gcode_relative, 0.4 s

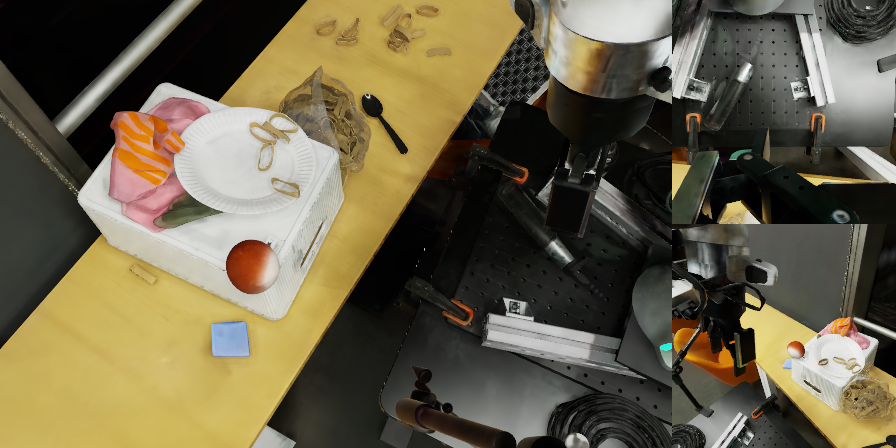R 244 93 480, -26 3 -96, -5 100 4, 88. Camera 333 414 945, 19 -36 -91, -88 -47 0

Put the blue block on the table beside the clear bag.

G91 G1 X40.9 Y8.2 Z2.1 A-4.8 B-0.8 C-5.1 S87.8
